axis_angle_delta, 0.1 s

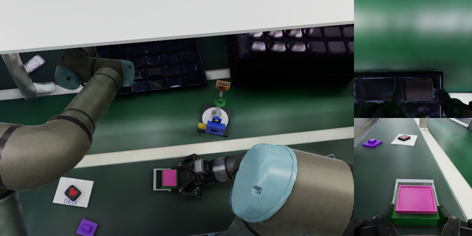R 320 -17 17, 8 81 -59, 100 -9 1, 67. L 704 234 47, 1 0 -100, -3 100 0, 61. Camera 72 2 1024, 43 -5 -90, -11 -99 0

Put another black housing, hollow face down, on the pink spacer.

right position: 0.0 0.0 0.0; rotation: 0.82 -0.04 -0.57 0.1; gripper: 5.8
left position: 0.0 0.0 -0.6; rotation: 0.16 0.77 0.62 0.1; gripper: 6.1
